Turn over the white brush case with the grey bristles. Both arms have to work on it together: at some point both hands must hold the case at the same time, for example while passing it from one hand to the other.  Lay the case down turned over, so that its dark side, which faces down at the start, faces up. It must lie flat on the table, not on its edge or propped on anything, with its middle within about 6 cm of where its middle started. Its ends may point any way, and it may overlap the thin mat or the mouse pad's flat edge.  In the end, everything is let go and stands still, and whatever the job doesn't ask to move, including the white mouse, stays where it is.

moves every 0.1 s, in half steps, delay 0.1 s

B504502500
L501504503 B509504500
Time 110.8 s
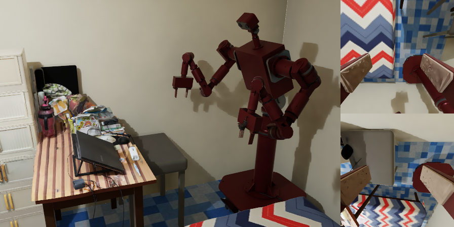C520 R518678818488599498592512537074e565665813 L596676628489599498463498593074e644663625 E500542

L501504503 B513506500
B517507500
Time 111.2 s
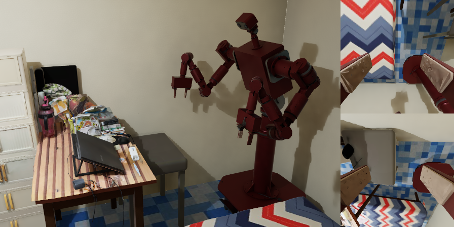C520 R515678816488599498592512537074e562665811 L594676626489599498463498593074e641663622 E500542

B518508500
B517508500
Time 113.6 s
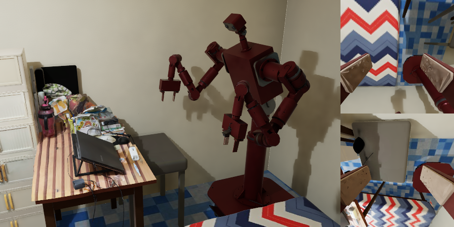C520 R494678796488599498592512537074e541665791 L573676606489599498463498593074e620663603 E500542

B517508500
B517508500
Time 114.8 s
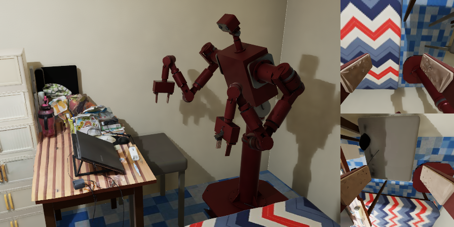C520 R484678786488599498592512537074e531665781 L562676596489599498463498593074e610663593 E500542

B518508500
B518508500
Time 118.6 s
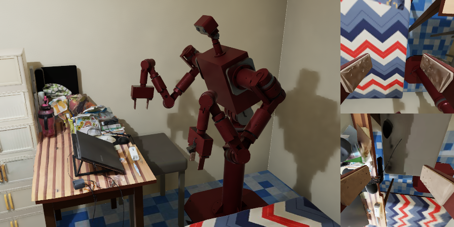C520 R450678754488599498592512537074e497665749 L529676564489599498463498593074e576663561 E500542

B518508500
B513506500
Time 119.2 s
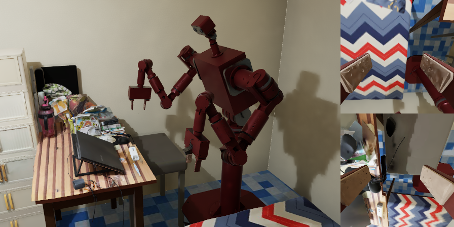C520 R446678750488599498592512537074e493665746 L525676560489599498463498593074e573663557 E500542

hold
R498500488498492499485
R498500478498482499485
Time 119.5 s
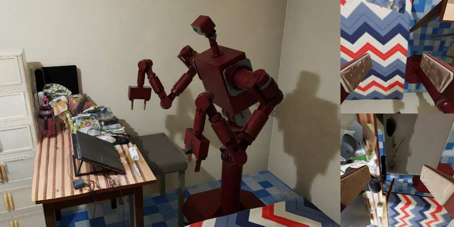C520 R446678750488599498592512538069e493665746 L525676560489599498463498593074e573663557 E500542

R494498450496462498495
R491498427493444497500
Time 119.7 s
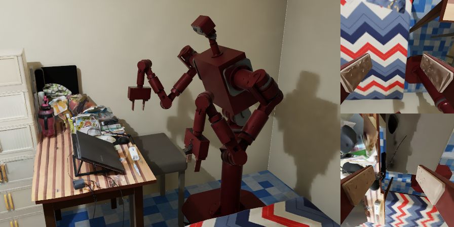C520 R446678747489599496587512547060e493665745 L525676560489599498463498593074e572663557 E500542

R489498409490428498500
R490500401488420502500
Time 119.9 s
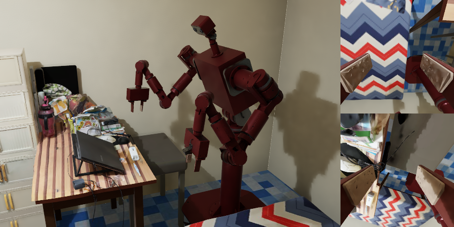C520 R445678738492599490574513566060e493663743 L525676560489599498463498593074e572663557 E500542

R489502399485416505500e499484476
R490502403484416507500
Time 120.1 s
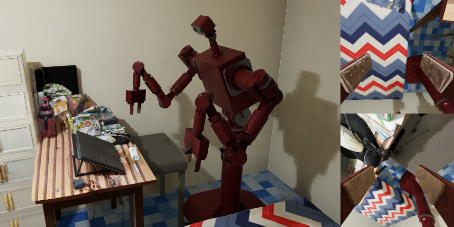C520 R444678727495598483549517585059e492662740 L525676560489599498463498593074e572663557 E500542

R494504409483418510500
R495506412480418511500
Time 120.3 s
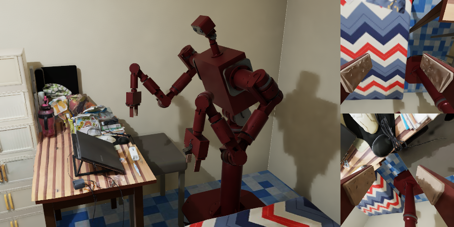C520 R443678717498597476519524595059e492660739 L525676560489599498463498593074e572663557 E500542

R496510419479420515500
R496510425477422519500
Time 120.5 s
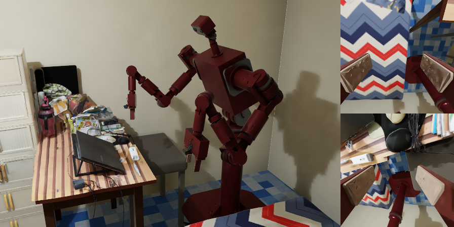C520 R442679707502595469487531594059e491660738 L525676560489599498463498593074e572663557 E500542

R496512429477422521500
R497512434477422525500e487506521
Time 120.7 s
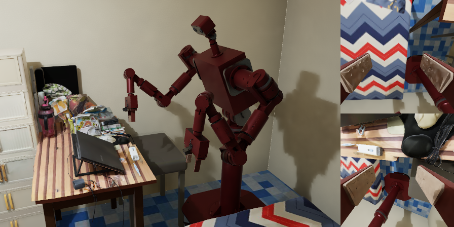C520 R442680699505592462456537582059e491660739 L525676560489599498463498593074e572663557 E500542

R499514439474426528500e490510524
R501516444473426530500
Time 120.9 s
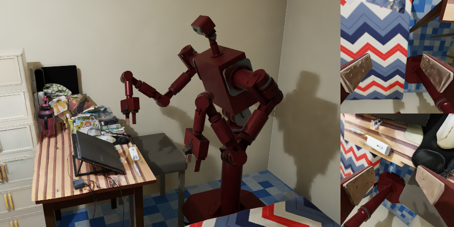C520 R442681692508589455430537561059e490660741 L525676560489599498463498593074e572663557 E500542

R503520450472428532500
R502520453471430534500
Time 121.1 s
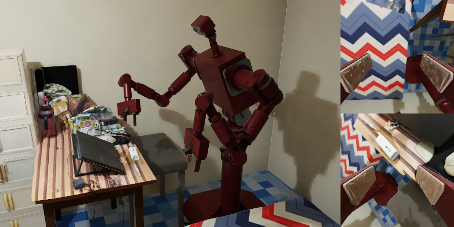C520 R442683684512584447409530527059e489661743 L525676560489599498463498593074e572663557 E500542

R502520462471438534500
R504520469473446534500
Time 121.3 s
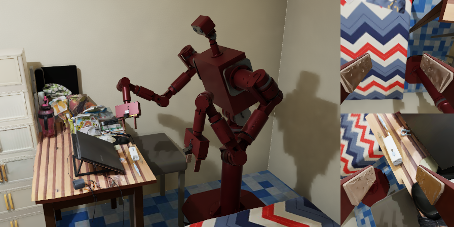C520 R442685681514581443403522507059e489662745 L525676560489599498463498593074e572663557 E500542

R505518476478456528500
R503514482483466521500
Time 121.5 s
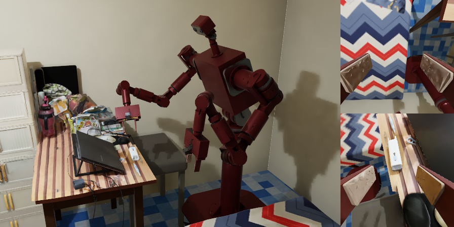C520 R442687678516577438401509486059e489663747 L525676560489599498463498593074e572663557 E500542

R502512486488480514500
R502512490495492507500
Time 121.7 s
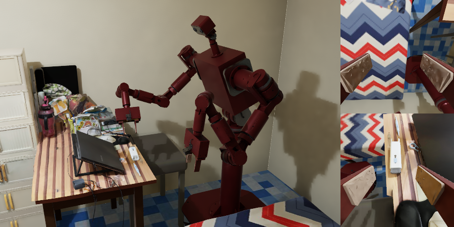C520 R443688676517575436403501475059e489664748 L525676560489599498463498593074e572663557 E500542

R502506494e506500490
Re506498490
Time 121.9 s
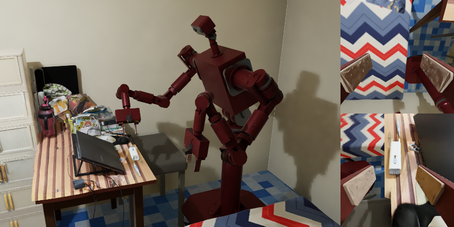C520 R443690675517574436404499473059e490664748 L525676560489599498463498593074e572663557 E500542

hold
hold
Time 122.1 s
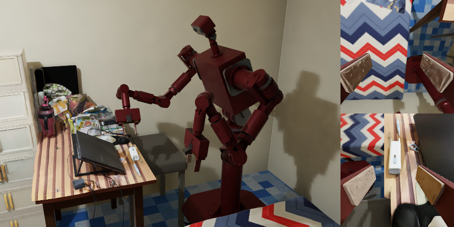C520 R443690675517574436404499473059e490664747 L525676560489599498463498593074e572663557 E500542

hold
R503508497
R505516493
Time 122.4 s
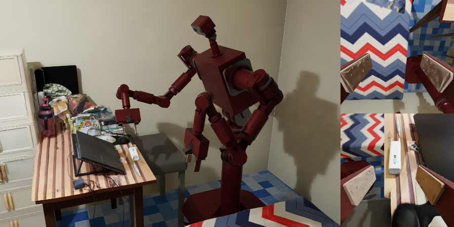C520 R443690675517574436404499473059e490664747 L525676560489599498463498593074e572663557 E500542

R507532483500502500500
R511544474
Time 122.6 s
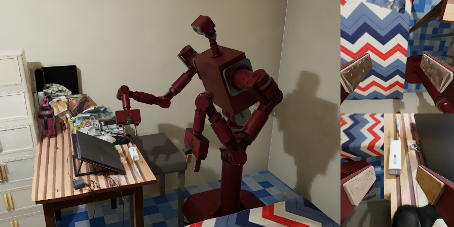C520 R443692674517574435404498473059e492665747 L525676560489599498463498593074e572663557 E500542

R512546466500502500500
R511548463
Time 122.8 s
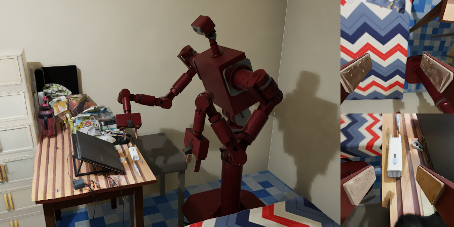C520 R444697671516574435403498474059e494666746 L525676560489599498463498593074e572663557 E500542

R512542466
R510536470
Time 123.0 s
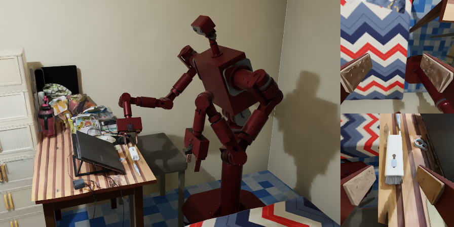C520 R445702667516574435403498474059e495666745 L525676560489599498463498593074e572663557 E500542

R508528475
R506520481
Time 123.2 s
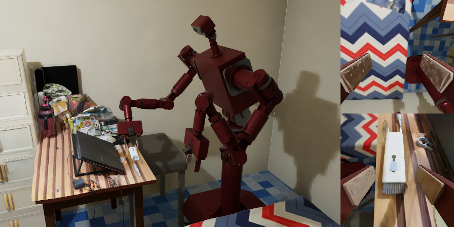C520 R446706664516574435403499474059e496666744 L525676560489599498463498593074e572663557 E500542

R503512486
R503508493
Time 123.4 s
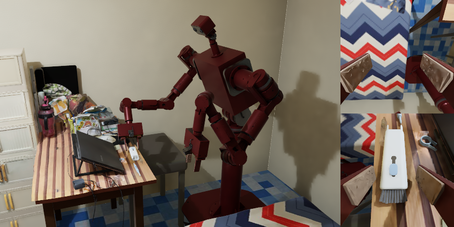C520 R447708662516574435403499474059e497666743 L525676560489599498463498593074e572663557 E500542

R501504496
hold
